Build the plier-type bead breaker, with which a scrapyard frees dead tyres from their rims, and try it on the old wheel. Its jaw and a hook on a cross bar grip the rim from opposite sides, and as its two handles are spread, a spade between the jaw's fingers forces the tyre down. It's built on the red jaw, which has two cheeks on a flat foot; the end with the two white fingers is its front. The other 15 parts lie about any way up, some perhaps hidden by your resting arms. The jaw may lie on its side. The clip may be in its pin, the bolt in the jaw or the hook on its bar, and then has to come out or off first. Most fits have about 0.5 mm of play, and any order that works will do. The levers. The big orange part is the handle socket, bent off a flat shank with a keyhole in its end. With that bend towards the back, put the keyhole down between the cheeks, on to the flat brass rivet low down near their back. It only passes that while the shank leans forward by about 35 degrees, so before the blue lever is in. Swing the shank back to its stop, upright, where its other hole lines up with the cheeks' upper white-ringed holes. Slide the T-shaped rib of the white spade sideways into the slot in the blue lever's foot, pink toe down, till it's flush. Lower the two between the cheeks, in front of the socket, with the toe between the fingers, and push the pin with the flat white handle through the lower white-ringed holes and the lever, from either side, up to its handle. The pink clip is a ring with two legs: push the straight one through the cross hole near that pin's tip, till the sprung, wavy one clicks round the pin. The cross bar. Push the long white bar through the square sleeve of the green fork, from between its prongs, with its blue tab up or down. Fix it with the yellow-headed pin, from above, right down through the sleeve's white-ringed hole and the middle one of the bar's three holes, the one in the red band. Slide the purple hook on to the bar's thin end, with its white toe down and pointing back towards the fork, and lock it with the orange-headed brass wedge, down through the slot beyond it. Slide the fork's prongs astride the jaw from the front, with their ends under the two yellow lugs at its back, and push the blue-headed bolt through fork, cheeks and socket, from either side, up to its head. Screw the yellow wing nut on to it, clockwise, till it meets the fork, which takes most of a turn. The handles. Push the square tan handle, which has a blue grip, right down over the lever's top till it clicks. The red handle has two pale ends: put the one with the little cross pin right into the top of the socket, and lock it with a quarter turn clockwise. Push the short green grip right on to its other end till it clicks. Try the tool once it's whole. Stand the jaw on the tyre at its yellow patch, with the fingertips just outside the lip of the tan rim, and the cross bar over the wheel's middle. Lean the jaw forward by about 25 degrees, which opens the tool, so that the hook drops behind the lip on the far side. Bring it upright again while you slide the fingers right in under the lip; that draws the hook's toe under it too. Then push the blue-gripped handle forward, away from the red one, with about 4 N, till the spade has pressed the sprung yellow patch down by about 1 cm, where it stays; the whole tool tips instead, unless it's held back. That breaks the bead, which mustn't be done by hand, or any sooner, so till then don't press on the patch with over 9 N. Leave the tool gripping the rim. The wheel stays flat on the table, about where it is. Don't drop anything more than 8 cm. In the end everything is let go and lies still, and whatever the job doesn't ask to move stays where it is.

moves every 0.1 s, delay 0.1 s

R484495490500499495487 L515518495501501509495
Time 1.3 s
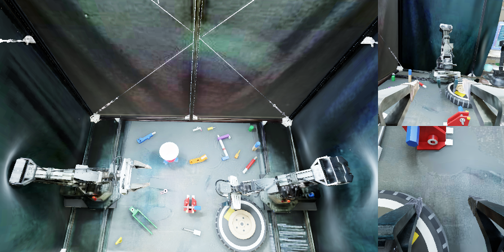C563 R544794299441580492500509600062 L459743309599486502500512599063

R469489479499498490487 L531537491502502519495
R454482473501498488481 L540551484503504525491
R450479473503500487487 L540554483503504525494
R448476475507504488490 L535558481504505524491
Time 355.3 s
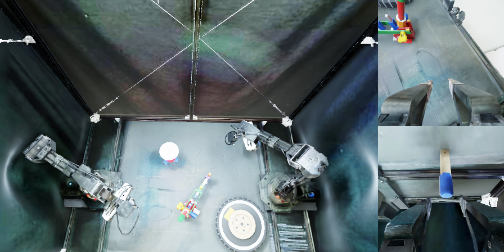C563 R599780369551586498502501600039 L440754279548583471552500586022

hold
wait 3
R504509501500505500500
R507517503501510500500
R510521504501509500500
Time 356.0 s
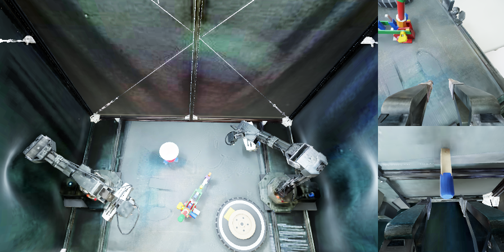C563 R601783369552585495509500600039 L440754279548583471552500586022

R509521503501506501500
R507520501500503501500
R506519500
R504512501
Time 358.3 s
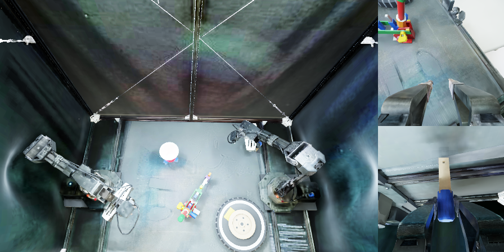C563 R600781363551584485528500596022 L440754279548583471552500586022

R444469461501527502490
R439471456500530503490
R438472455499531503490
R439473454499531503490
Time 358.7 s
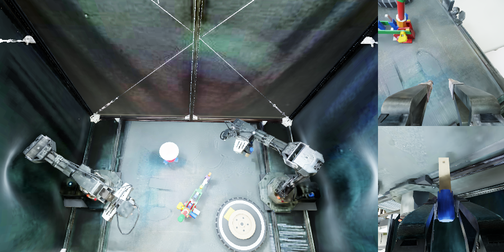C563 R585772349543585470560499580022 L440754279548583471552500586022

R439473453499531502490
R438473453499531503490
R438472453499531504490
R439471453499531504490
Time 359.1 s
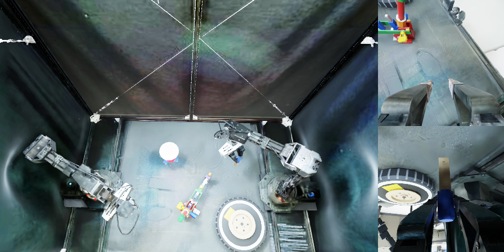C563 R564764330524585453590498543022 L440754279548583471552500586022

R439471452499531504490
R439470452500531505490
R439468451500531505490
R439466451501531506490
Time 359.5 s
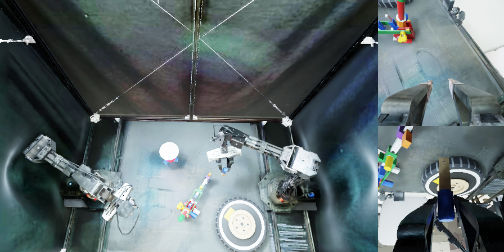C563 R544757313504585448600496501022 L440754279548583471552500586022

R439465450501530506490
R440465449500530506490
R441464449500530506490
R446475451500526506490
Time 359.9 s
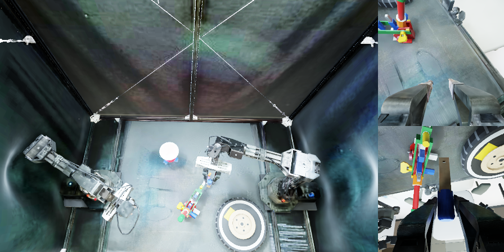C563 R524749295482586452592497460022 L440754279548583471552500586022

R451486452500522506490
R462507460500513505490
R471522466501505504490
R483519477501501503490
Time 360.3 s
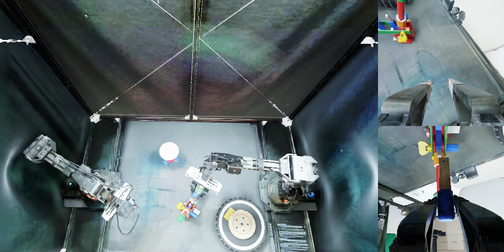C563 R511751284471585457584501446022 L440754279548583471552500586022

R491514485
R496504490
R498500492
R499497493
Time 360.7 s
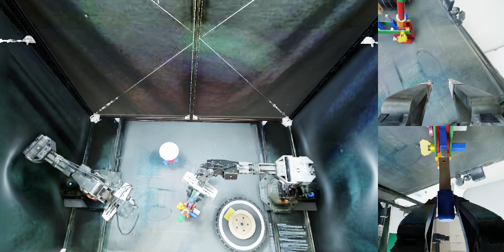C563 R509756282470586458583502445022 L440754279548583471552500586022

R500497492
R499497494
R499497496
R499496498
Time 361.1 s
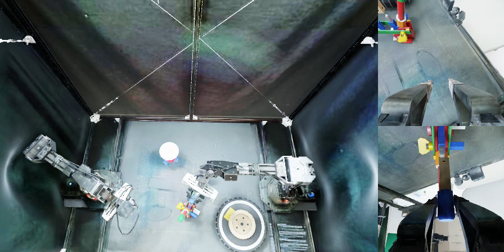C563 R510756280471586457584502446022 L440754279548583471552500586022

R499497499
R498497500
R499498500
R499497499
R499498499
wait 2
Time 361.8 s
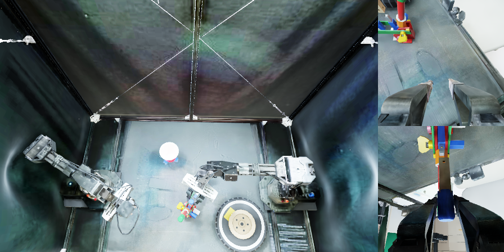C563 R509755280470585457584502446022 L440754279548583471552500586022

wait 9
R500503500
R499508501
R500511501499500501490
R501515501
R502513502
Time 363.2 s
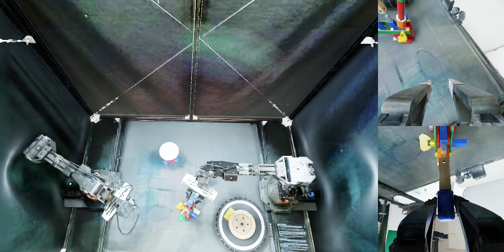C563 R508756280468584456584503446022 L440754279548583471552500586022

R502509502
R502507503
R502507503
R502507502
R503508503
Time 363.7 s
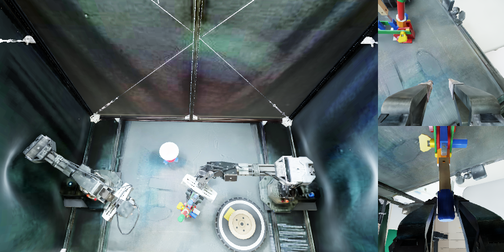C563 R509757280469584456584503446022 L440754279548583471552500586022

R502506503
R501504502
R500502502
R500502502
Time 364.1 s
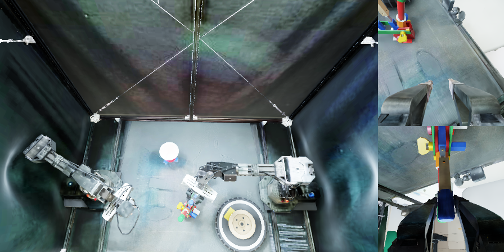C563 R509758280469585456584502446022 L440754279548583471552500586022

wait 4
R500501500
R500502500
R500503500
R500504501
R500504501
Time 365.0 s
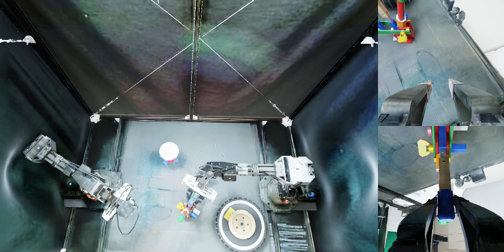C563 R509759280470585456584502446022 L440754279548583471552500586022

R500505501
R500506500
R500508500
R499506500
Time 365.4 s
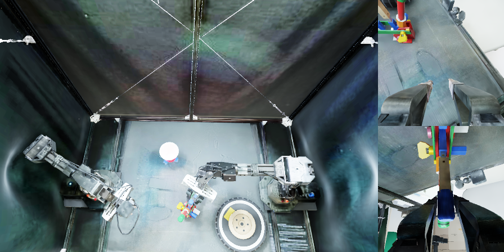C563 R509762280469585456584502446022 L440754279548583471552500586022

R500506500
R500507500
R499506500
R500508500
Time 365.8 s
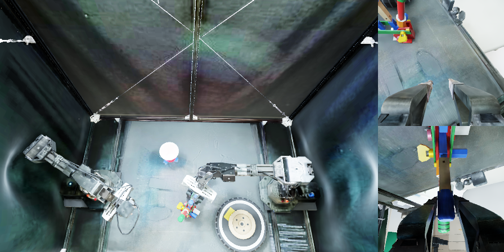C563 R509763280469584456584503446022 L440754279548583471552500586022

R501511500
R500509500
R500509499
R501509500
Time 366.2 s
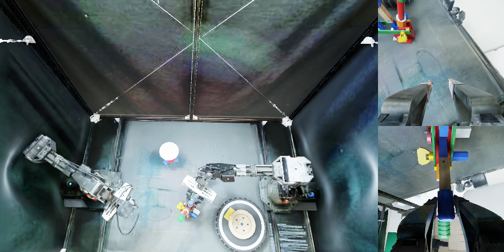C563 R509765280469584456584503446022 L440754279548583471552500586022

R501510500
R500500500500500500490
hold
hold
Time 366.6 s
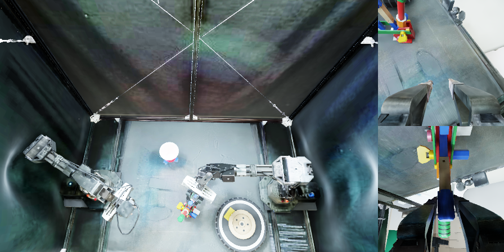C563 R509765280468584455584503446022 L440754279548583471552500586022

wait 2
R500501500500500500517 L510504494514508504505
R500501500500500500517 L521508489528517507505
R500500499500500500514 L528509482536524509508
L530508482538526509506
L532507484539525508508
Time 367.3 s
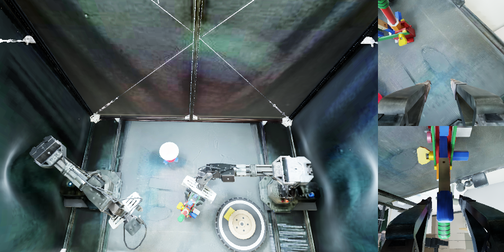C563 R509766280468584456584503446037 L451756274533594500575474561032

L532506483539525508506
R503490505 L532505483539525508508
R508481510 L532504483539525508506
R513472514 L532504483539525508508
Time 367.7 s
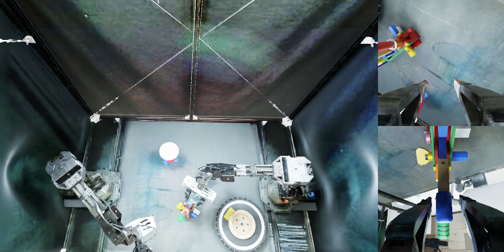C563 R510765281471584455584501446037 L462758268528590532590464523041

R515464516 L532503483539524507506
R528463515 L532502483539524507508
R540463514 L532501483538524507505
R553465513 L532500483537524506500
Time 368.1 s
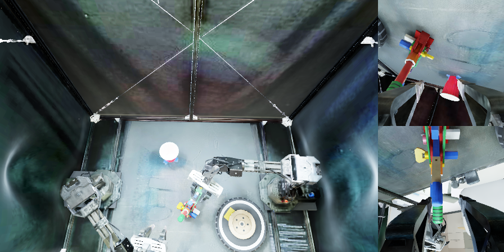C563 R519754286469584455584502446037 L474762259534570562594475477050

R560467511501501500500 L533499484537523506500
R564475504501504497500 L533502497530519504500
R567483498502507494500 L534505511523514502500
R569492490503510490505 L532509528512508500500
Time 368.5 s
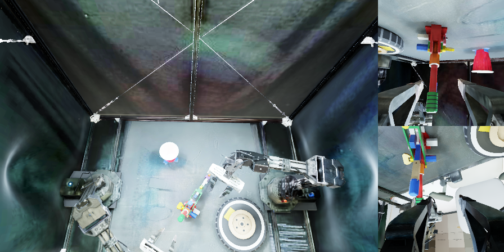C563 R541745288470585458581500442037 L486766253548547575585497447050

R570497487504511488505 L531514541506502500500
R571499483504511487500 L527514543
R571500482504511487500 L523513540
R566502485504510488500 L513506524
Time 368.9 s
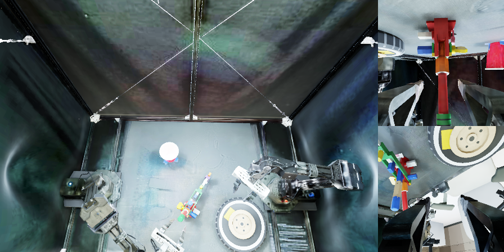C563 R565743283476591466570492429041 L496774266549544576584501446050

R560502487504509488500 L505499512
R540503492503505491500 L500494504
R523504495502502494500 L500492502
R509504498501501496500 L499493503
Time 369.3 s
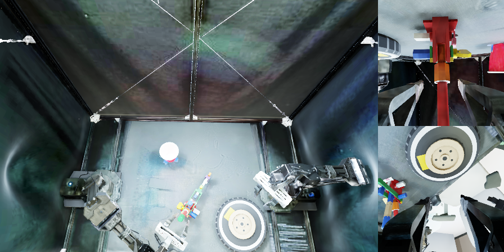C563 R581742279481594471563488423041 L497775269548544576584501446050

R503505499501500497500 L499493502
R500504499 L499493502
R500504499 L499493501
R500503499 L500493501
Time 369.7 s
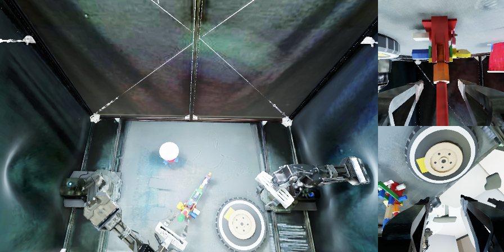C563 R582742279482594471563489423041 L497775269548543576584501446050

R499504499 L500494500
R499503499 L500496500
R499502499 L500498500
hold
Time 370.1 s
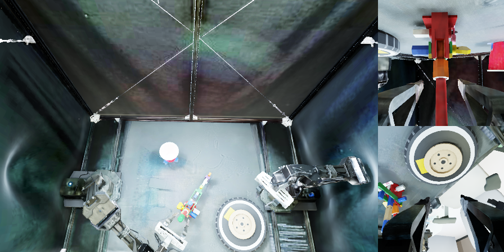C563 R582743279483594471563488423041 L497773269549543576584500446050

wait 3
L503504505
L507507510
L509509514
L511511517
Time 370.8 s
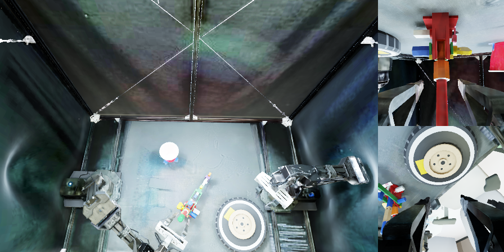C563 R582743279484594471563487423041 L498775271550543576584500445050

L511512519
L511513518500500500500
L507512511
L503509507
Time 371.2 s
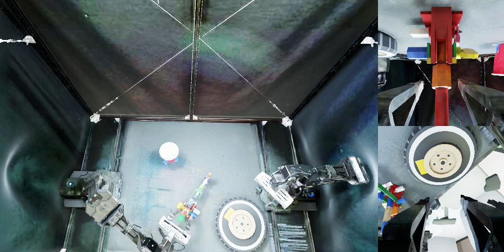C563 R582743279484594471563487423041 L502776276550543575584498445050

L501507503
L500507502
L500507502
L500507502
L500506502
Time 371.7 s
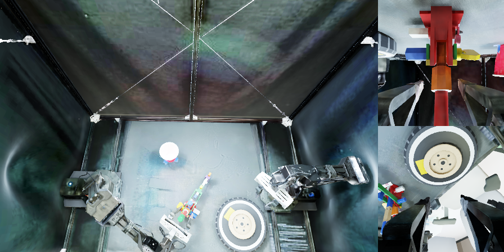C563 R582743279484594471563487423041 L502777276550543575584499445050

L500504502
L500503501
hold
hold
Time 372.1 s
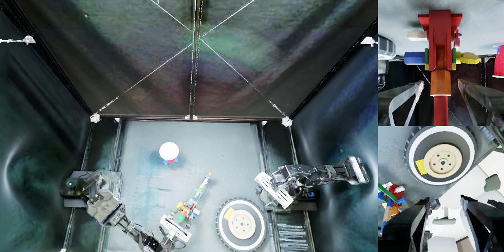C563 R582743279484594471563487423041 L502778277550543576584500445050

hold
hold
L500501500500500500460
L500500499500500500460
L500500499500500500462
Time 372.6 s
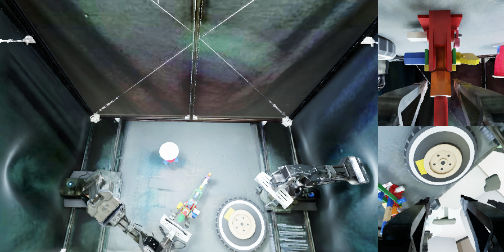C563 R582743279484594471563487423041 L502778277550543576584500445026

L500500500500500500474
L500499500500500500474
L500499499500500500474
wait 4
L501490500
L503479500
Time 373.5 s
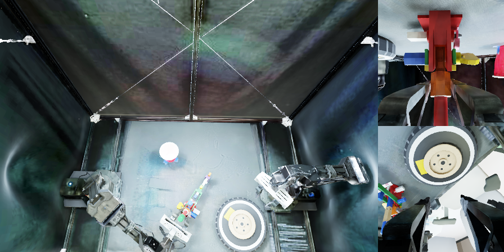C563 R582743279484594471563487423041 L502778277549543576584501445026

L504469500
L506461499
L507453499498501496490
L507451499498501495490
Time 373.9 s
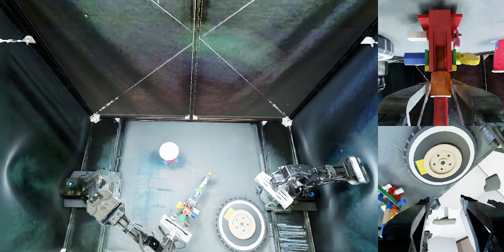C563 R582743279484594471563487423041 L503772277548544576584504445026

L506460499498500495490
L505471500498500495490
L504479501499500495490
L504480500499501495490
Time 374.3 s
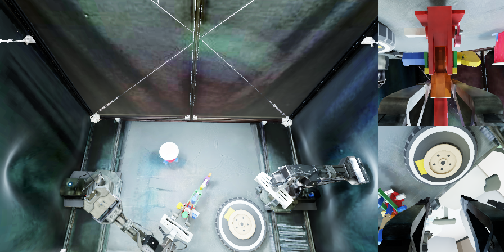C563 R582743279484594471563487423041 L503768277547544576584504446026

L504480500499501495490
L504479500499501496490
L503483500499500496490
L502489499
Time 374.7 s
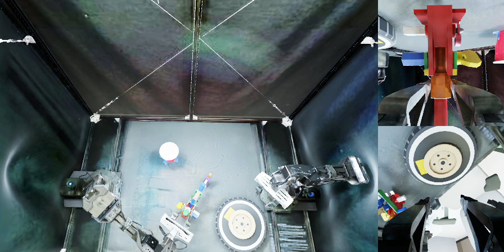C563 R582743279484594471563487423041 L504764277549543576584501445026

L502495499
hold
hold
hold
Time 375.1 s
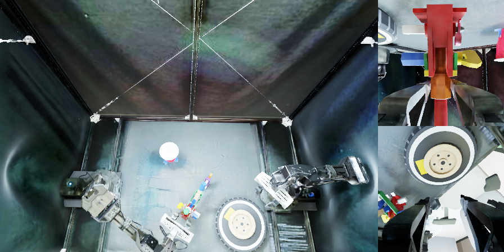C563 R582743279484594471563487423041 L504763277549543576584500445026

hold
hold
hold
hold
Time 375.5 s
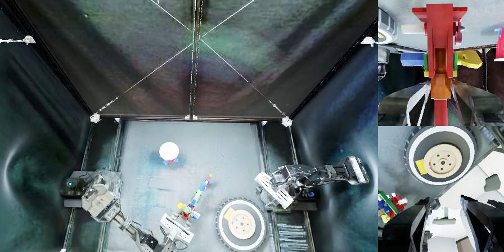C563 R582743279484594471563487423041 L504763277549543576584500445026

hold
hold
hold
hold
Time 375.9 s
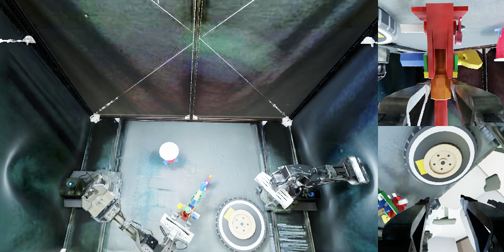C563 R582743279484594471563487423041 L504763277549543576584500445026

L501503512500511500490
L503506523501522500490
L503509532501528500490
L502511537501529501490
L501514536501529502490
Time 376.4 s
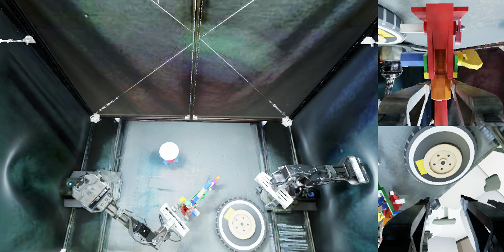C563 R582743279484594471563487423042 L505763286571541558564498423026

L500516533501530502490
L498517530501529502490
L496518528501528503490
L494518525502524504490
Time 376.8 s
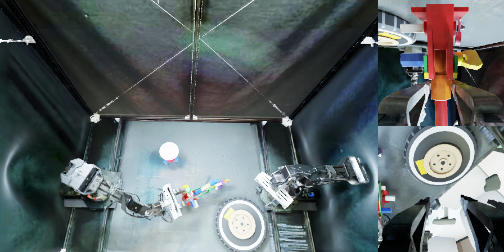C563 R582743279484594471563487423042 L506764297587539529533497406026

L494519521502522505490
L492520516502517505490
L489522513502512506490
L486523507501507505490
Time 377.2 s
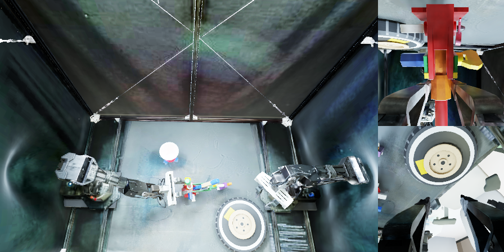C563 R582743279484594471563487423042 L505766304591539510511500401026

L483523503500503504490
L482522501499500504490
L481522501499498503490
L481521502498498503490
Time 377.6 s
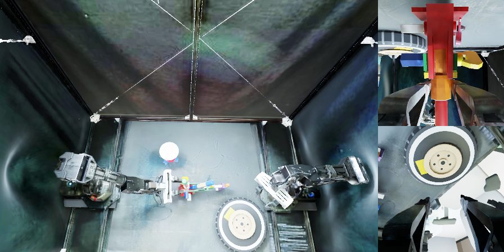C563 R582743279484594471563487423042 L500770305591540507507501400026

L481521500498498503490
L480521500498498503490
L480522500498498503490
L480522499498498503490
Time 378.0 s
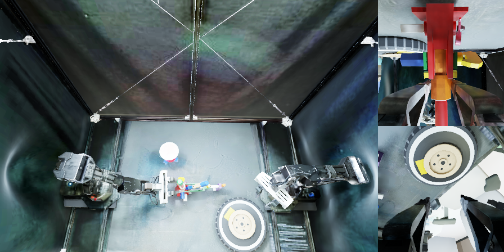C563 R582743279484594471563487423042 L495773304592540507507501400026

L480522500499498504490
L484521500499498504490
L489518502498498504490
L492516503498497504490
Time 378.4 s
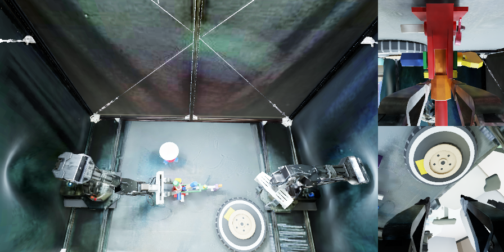C563 R582743279484594471563487423042 L492774304592539506507501400026

L494516503499497505490
L493516503499497505490
L493516503499498504490
L494514502499499504490
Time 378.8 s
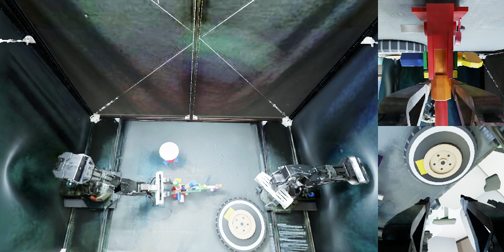C563 R582743279484594471563487423042 L491775304591540507508500400026

L496512502500499503490
L497510502500499503490
L497510501500499503490
L497508501499499503490
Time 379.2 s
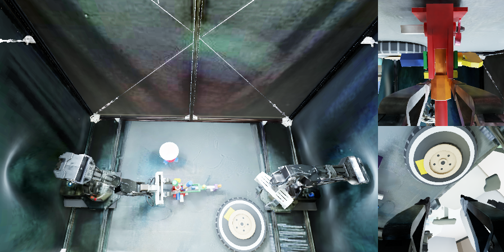C563 R582743279484594471563487423042 L491775304592540508508500400026

L498507501
L498507501
L498507501
L493507500
L489508499
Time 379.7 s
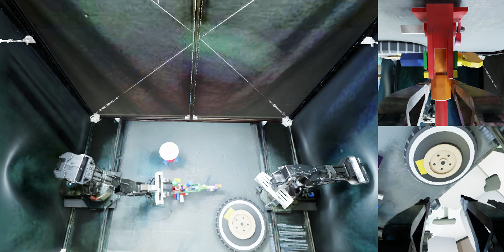C563 R582743279484594471563487423042 L491775304591540508509500400026

L485511499500500504490
L485511500500500503490
L487511499500501503490
L490508498
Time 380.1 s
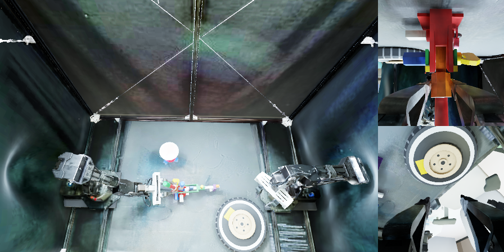C563 R582743279484594471563487423042 L487778304590542508509500400026

L492506498
L494506499
L495506499
L496505499
